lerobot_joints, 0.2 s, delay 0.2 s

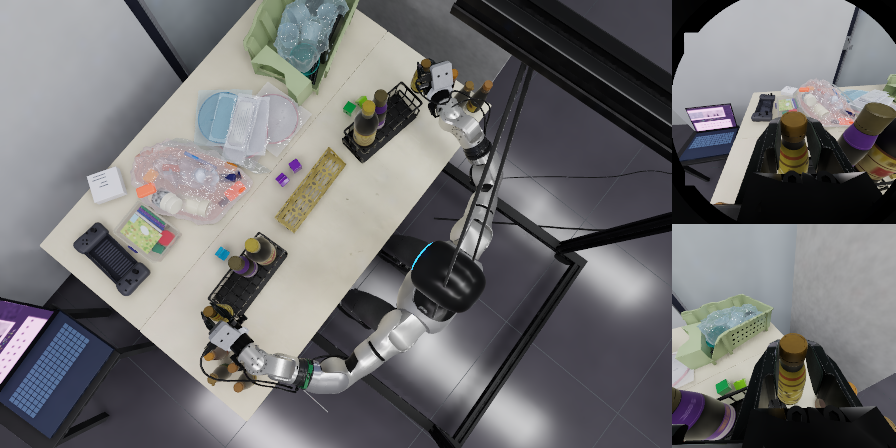R joints -25 -68 -22 6 66 46 -28, 355 -435 248, 82 -54 -21, -55 -84 2, 26. L joints -32 78 10 26 -55 33 -30, 383 381 252, 98 -7 -18, -7 -100 0, 25. Camera 157 174 1410, 10 -12 -99, -78 -62 0
{"right_j1.pos": -25.5, "right_j2.pos": -67.6, "right_j3.pos": -22.1, "right_j4.pos": 6.1, "right_j5.pos": 66.0, "right_j6.pos": 46.3, "right_j7.pos": -27.7, "right_grip.pos": 32, "left_j1.pos": -31.8, "left_j2.pos": 78.0, "left_j3.pos": 10.3, "left_j4.pos": 25.7, "left_j5.pos": -55.2, "left_j6.pos": 32.7, "left_j7.pos": -30.4, "left_grip.pos": 31}

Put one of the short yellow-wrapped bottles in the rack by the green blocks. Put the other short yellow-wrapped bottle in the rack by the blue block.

{"right_j1.pos": -22.7, "right_j2.pos": -68.1, "right_j3.pos": -23.8, "right_j4.pos": -1.5, "right_j5.pos": 71.0, "right_j6.pos": 49.3, "right_j7.pos": -20.8, "right_grip.pos": 0, "left_j1.pos": -41.2, "left_j2.pos": 76.4, "left_j3.pos": 1.2, "left_j4.pos": 29.8, "left_j5.pos": -52.1, "left_j6.pos": 30.5, "left_j7.pos": -43.9, "left_grip.pos": 0}
